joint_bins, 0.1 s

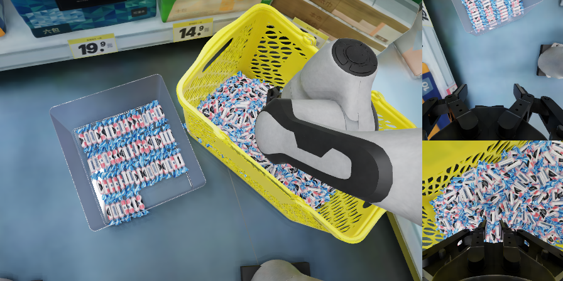R joints 3 -7 -2 -159 0 151 24, 386 -300 122, 0 0 -100, -92 -39 0, 24. L joints 1 -41 0 -154 1 112 45, 325 317 316, 0 2 -100, -100 0 0, 85. Camera 168 -22 830, 24 -17 -96, -4 -99 16

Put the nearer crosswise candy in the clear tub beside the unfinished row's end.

129 128 127 128 128 128 128 71 128 128 128 128 128 128 128 255
